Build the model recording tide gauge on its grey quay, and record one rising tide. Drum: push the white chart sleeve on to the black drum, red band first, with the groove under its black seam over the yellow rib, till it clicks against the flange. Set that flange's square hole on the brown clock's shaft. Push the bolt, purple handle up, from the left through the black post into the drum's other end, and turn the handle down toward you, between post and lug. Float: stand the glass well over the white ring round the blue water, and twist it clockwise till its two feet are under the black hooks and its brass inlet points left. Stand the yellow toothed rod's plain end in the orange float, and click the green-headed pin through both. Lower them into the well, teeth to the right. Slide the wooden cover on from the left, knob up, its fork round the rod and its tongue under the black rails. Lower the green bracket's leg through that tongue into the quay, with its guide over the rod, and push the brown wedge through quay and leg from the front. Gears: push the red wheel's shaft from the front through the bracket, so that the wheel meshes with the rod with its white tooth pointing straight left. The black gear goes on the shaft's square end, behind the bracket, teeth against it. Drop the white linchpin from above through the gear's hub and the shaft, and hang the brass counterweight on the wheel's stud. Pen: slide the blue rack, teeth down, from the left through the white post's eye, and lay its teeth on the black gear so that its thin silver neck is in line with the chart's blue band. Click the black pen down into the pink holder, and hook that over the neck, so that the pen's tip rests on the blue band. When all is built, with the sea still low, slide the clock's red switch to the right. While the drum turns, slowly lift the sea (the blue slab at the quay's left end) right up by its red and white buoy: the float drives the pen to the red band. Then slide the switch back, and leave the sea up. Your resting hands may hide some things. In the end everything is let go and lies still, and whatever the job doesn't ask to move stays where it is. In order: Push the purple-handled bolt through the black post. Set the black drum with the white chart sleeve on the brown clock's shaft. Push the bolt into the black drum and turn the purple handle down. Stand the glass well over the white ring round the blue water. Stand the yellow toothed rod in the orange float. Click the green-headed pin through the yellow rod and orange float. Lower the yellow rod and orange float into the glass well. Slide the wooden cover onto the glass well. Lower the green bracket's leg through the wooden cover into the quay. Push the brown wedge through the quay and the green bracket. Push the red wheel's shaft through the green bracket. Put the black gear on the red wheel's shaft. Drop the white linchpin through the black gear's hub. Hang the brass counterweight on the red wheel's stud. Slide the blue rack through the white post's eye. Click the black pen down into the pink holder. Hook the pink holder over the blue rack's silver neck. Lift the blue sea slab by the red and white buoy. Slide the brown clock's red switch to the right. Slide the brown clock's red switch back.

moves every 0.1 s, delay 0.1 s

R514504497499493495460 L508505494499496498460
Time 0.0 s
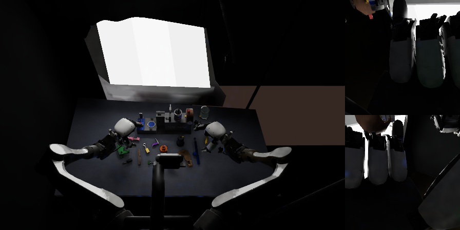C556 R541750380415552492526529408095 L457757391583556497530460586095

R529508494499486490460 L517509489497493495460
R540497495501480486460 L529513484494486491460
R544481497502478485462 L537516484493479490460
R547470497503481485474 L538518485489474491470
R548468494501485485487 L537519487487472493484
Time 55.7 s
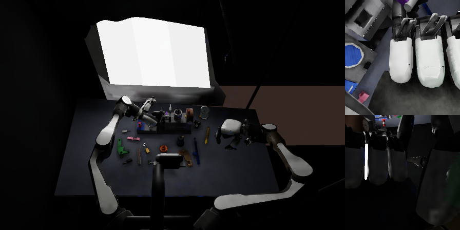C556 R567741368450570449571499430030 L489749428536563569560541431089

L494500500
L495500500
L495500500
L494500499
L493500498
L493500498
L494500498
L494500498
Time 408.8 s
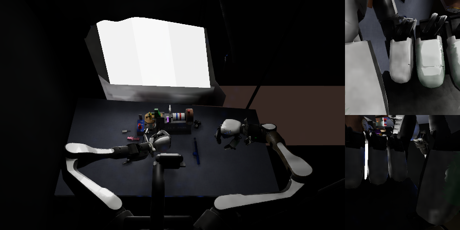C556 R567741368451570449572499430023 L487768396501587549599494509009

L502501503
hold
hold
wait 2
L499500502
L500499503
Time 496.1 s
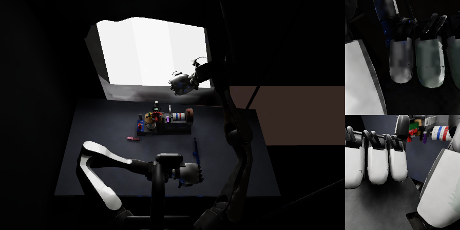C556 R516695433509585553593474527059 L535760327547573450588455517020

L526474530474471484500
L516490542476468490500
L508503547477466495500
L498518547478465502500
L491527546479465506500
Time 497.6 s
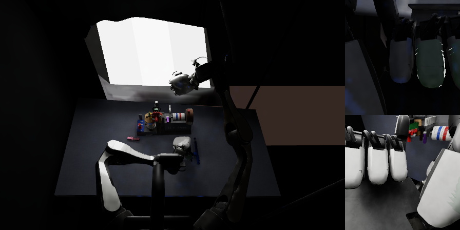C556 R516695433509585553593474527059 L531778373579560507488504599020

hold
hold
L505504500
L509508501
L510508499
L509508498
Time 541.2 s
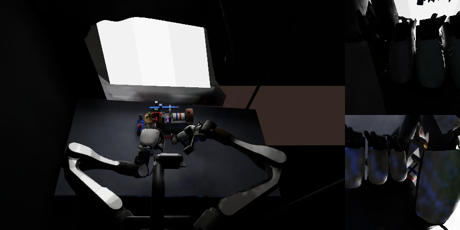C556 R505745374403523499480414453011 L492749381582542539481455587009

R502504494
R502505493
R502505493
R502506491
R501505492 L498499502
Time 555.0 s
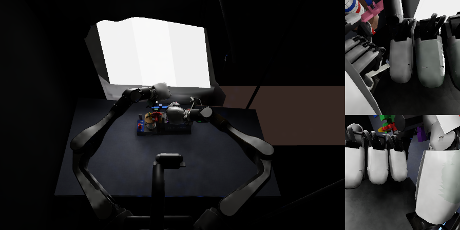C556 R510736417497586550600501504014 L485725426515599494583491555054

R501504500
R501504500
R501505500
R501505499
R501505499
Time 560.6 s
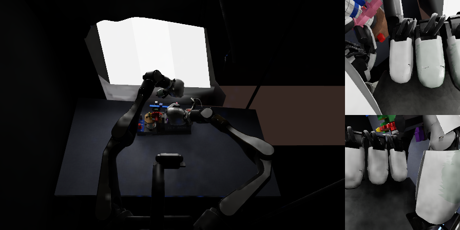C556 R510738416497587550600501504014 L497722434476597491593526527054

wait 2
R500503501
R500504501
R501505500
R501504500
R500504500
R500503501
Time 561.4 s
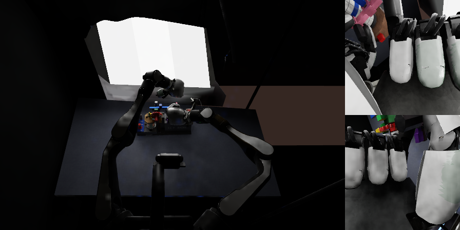C556 R510738417497587550600501504014 L497722434476597491593526527054

R500502500
hold
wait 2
R501502500
R501502501
hold
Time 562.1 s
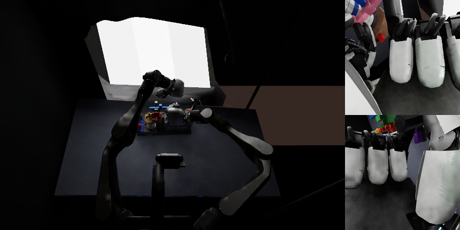C556 R510739417497587550600501504014 L497722434476597491593526527054

hold
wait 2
R500501500500500500522
R500500500500501500522
R500500500500501500517
R500500500501500500510
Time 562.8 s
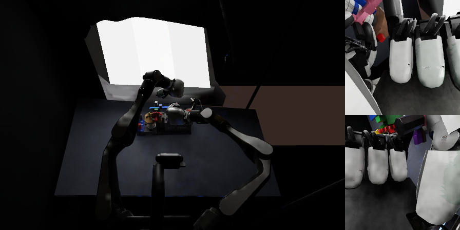C556 R510739417498587550600501503020 L497722434476597491593526527054

R500500500500500500507
R500501500499500500505
R500500500500500500505
R499499499500500500505
R500500500
hold
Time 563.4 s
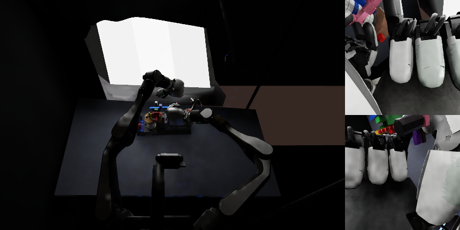C556 R510739417498587550600501503025 L497722434476597491593526527054

hold
hold
L486498501506505497483
L484498500507506496483
L466498500510507494490
R500486492 L449499494519508489482
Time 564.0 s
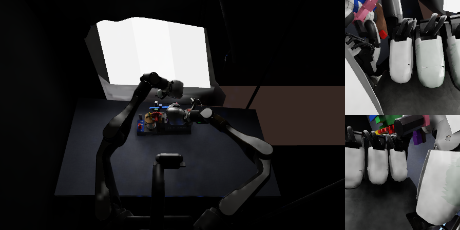C556 R510739417498587550600501503025 L496721434479598500596520521044

R501473485 L437501484523508483485
R498466481502505507500 L432508468526507482490
R498467481503511513500 L430513455528506482500
R498475491501522518500 L437519445527504486500
R496479501500529522500 L444524439524501490500
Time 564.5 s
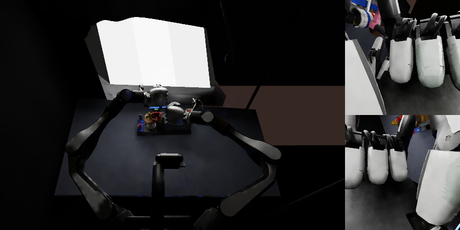C556 R509728411494586551599512492025 L481720428504593536600493506028

R500483512499535520500 L456530438518498495500
R505489515495537517500 L466535442510497500500
R510498516491538511500 L480539452503497504500
R513503516488538508500 L494536461503499505500
R514508510485537504500 L508539464501500505500
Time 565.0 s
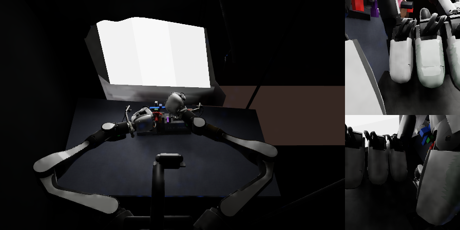C556 R513722418501588548568534436025 L468730407510577563599486502028

R515510507484537500500 L516543466500501505500
R513509499482536497500 L522547471500501503500
R511507494480535495500 L528550475499501502500
R506508491483527497500 L533557485500499501500
R503511491487519497500 L538560494502498500500
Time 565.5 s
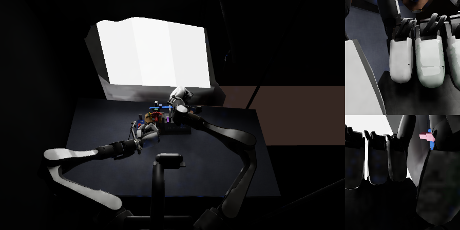C556 R524727419524596512516508402025 L474746397503570571600494502028

R500508495493509498500 L535555503500498498500
R499503498498504499500 L532546508500499498500
L521525506
L512512500
L505504498
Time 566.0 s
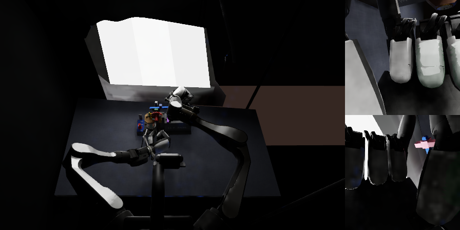C556 R524729417527596501504500400025 L487765400501567574600493505028

L501502499
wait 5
L500504504
L500508508
L498508509
L501507506499500500500
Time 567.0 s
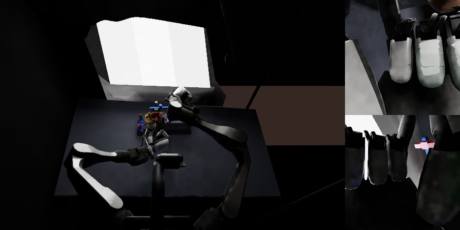C556 R524729417527596501503500400025 L486766402501567574600493506028

L502506505
L502505505
L502505505
L501504505
L502503504500500500490
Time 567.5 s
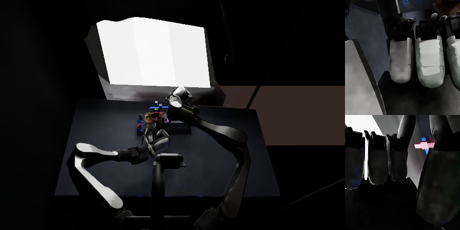C556 R524729417527596501503500400025 L485769404500568573600493506028

L501503503501500500490
L502502501500500500486
L502501500500501500490
L502500500500501500494
hold
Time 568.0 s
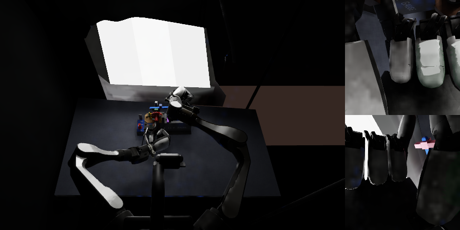C556 R524729417527596501503500400025 L486770405501568573600493505012

hold
hold
hold
L500500500500500500491
L500500500500500500491
L500500500500500500494
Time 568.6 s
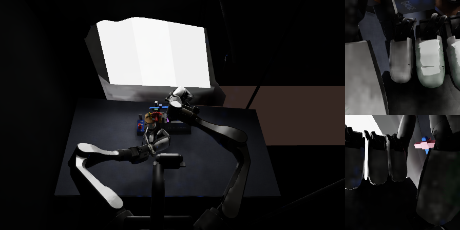C556 R524729417527596501503500400025 L486770405501568574600493505010

L500500500500500500495
L500500500500500500495
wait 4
L499497500497500500495
L498495501494499500495
L498492502493499500495
L499493501495500500495
L500495502
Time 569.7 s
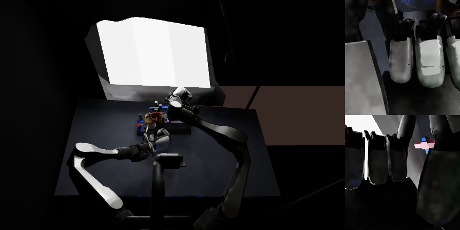C556 R524729417527596501503500400025 L487770405501574567600493506010

L502497503
L501497504501500499495
L501497505
L499496506
L498496508
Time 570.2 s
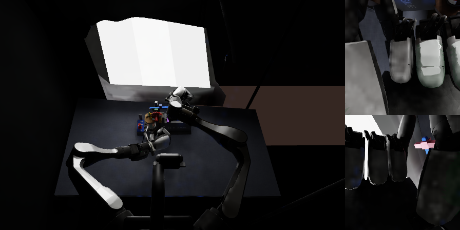C556 R524729417527596501503500400025 L487770405501575566600493506009

L498496507
L498496507
L498495507
L500500500500500500495
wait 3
L497497501
L495496502
L496496501
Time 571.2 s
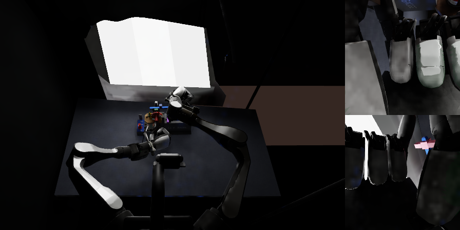C556 R524729417527596501503500400025 L486770406502575566600493505009

L498496500
L498497500
L497497501
L498497501
L498497501
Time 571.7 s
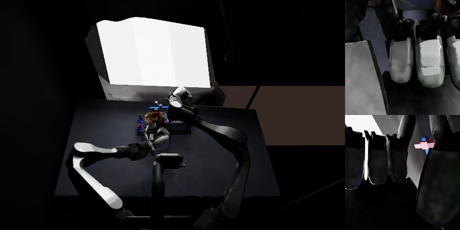C556 R524729417527596501503500400025 L486770405502576565600493505009

L498498501
L498499501
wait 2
L501500501
L503501501
L503500502
L502500503
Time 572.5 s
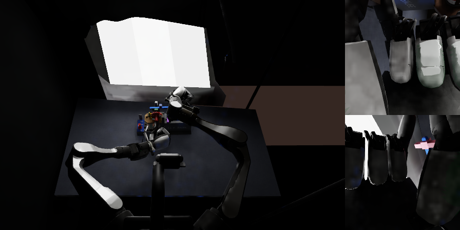C556 R524729417527596501503500400025 L486769405502576565600493505009

L502500503
L503500503
L502500503
L500499503
L501499503
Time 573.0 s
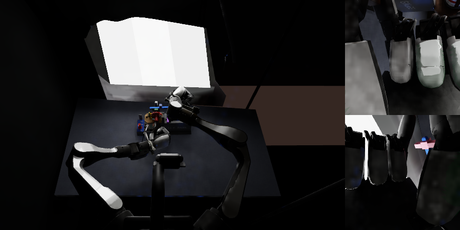C556 R524729417527596501503500400025 L486769406502576565600493505009

L502500502
L500499503
L499499504
L499499504
L499499503
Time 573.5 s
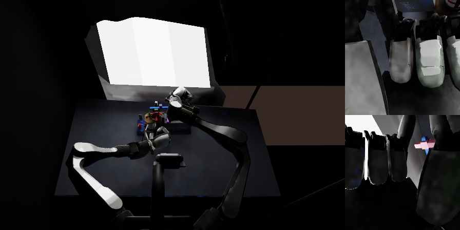C556 R524729417527596501503500400025 L486769407502576565600493505009

L500499503
L500499503
L499499503
L500499503
L500499502
L499499502
L499499502
L499499502
L500500500
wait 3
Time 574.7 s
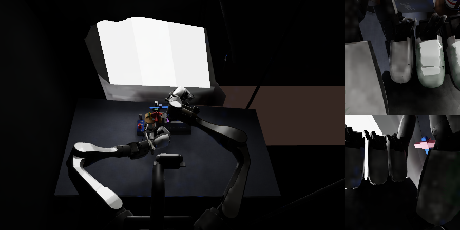C556 R524729417527596501503500400025 L486769407502576565600493505009

L500500500500500500522
L500500500500500500522
L500500500500500500515
L502503496499501500509
L503504494498501500506
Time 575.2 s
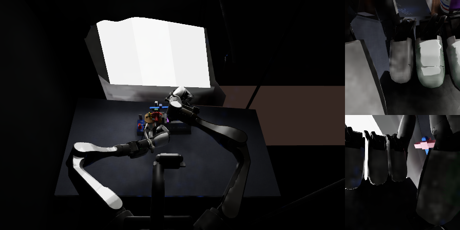C556 R524729417527596501503500400025 L485768409502575567600492506018

L503503495499501500505
L503502497499501500505
L502502497
L501501498
hold
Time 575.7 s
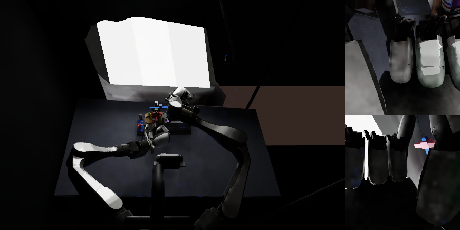C556 R524729417527596501503500400025 L486768408502575566600493505020

hold
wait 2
L500491487500500500505
L500481475500500500505
L495483468491494492500
L488488469483488484500
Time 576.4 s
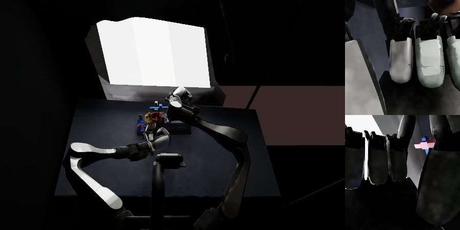C556 R524729417527596501503500400025 L486765401503577564599491506021

L481492477479482479500
L476495483478478476500
L473496488478476476500
L472495491480475477500
L471493495482473476500
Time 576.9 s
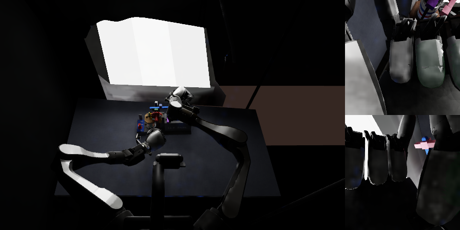C556 R524729417527596501503500400025 L478763391519592534581466547022

L471492498483471476500
L470493501485470477500
L471493503487470476500
L472493508489469476500
L471494511490468476500
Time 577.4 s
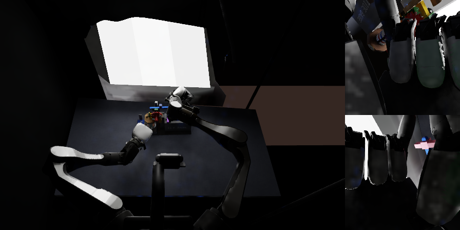C556 R524729417527596501503500400025 L465762390545587521528463589022

L476496514492468476500
L480497516493468476500
L483498520494467476500
L485499523495467476500
L492500526496468475500
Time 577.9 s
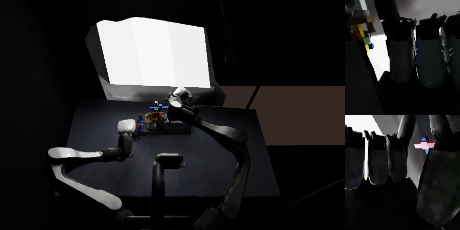C556 R524729417527596501503500400025 L453762397561568541461481590022

L496502528497468475500
L503504528498476481500
L509507526498483487500
L510504517499492493500
L508502507500498498500
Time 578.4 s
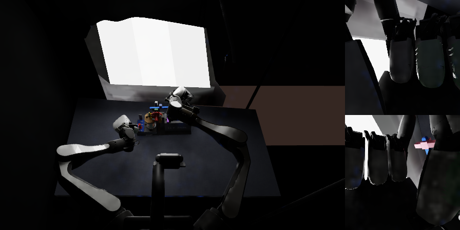C556 R524729417527596501503500400025 L451764408558551564424505565022

L504500502
hold
hold
L499499502
hold
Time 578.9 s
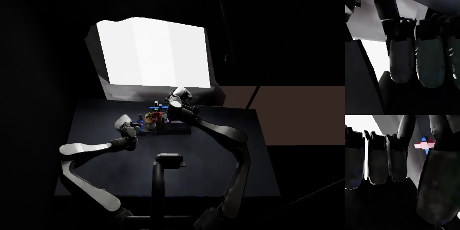C556 R524729417527596501503500400025 L453764409558550564424506565022

hold
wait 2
R502506501 L503504503
R504510502 L506507506
R505511502500500501500 L507508506
R504509501 L508507505
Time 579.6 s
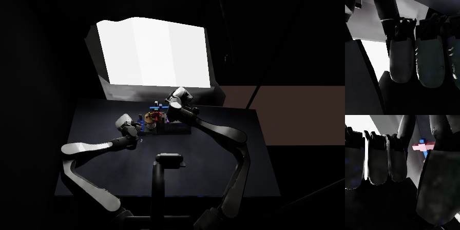C556 R524731417527596500504499400025 L454765411558550565424505564022

R505507502 L507506504
R504507501 L506506504
R502505501 L504504502
R503505501500500500494 L503504502500501500496
R503506501500500500494 L504505503
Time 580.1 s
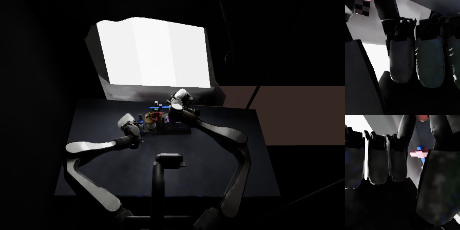C556 R526735417526596500503499400025 L456767413558550564424505564022

R502505501 L503504502
R502502500500500500488 L502503501500500501490
R501500501501499500489 L501502500500500501491
R501499501501500500493 L500501500500500500494
hold
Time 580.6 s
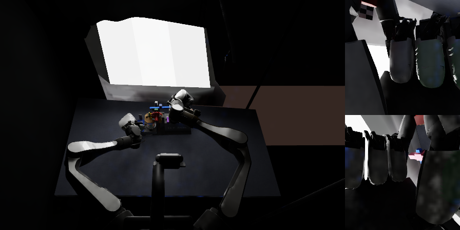C556 R527736417526596501503500400015 L457768414558550564424505565016

hold
hold
hold
R500500500500500500488 L500500499500500500487
R500500500500500500488 L500500499500500500487
R500500500500499500492 L500501500500500500490
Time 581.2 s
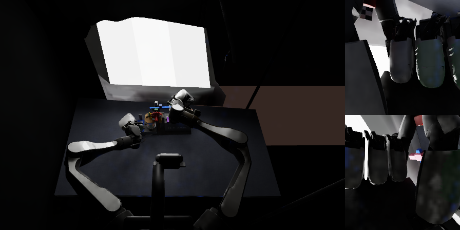C556 R527736417526596500503500400013 L457768414558550564424505565014

R500500500500499500492 L500501500500500500490
R500500500500500500492 L500500500500500500490
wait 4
R503500500
R506500500
R506500500
R509500500
